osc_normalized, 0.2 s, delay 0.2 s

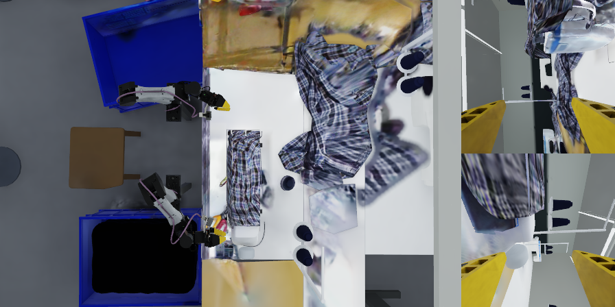R 275 -423 261, 100 3 -1, 1 -2 100, 93. L 292 186 271, 89 -46 1, 2 1 -100, 93. Camera 301 -64 2017, 0 2 -100, 100 0 0

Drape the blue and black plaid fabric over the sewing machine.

[-0.017, -0.068, 0.035, -0.004, 0.004, -0.024, -1.00, -0.007, 0.031, 0.015, -0.004, 0.000, -0.028, -0.99]
